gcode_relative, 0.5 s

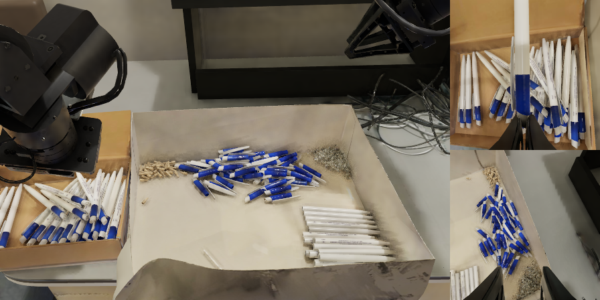R 442 -217 241, 29 67 -68, 93 -37 4, 29. L 349 190 147, 51 22 -83, 0 -97 -26, 6. Camera -34 -11 492, 74 -3 -67, -7 -100 -3

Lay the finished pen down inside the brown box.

T1 G91 G1 X0.3 Y0.0 Z0.4 A0.1 B0.1 C0.0 S29.5
T2 G91 G1 X-4.8 Y29.8 Z-40.7 A-10.0 B3.4 C30.0 S0.9
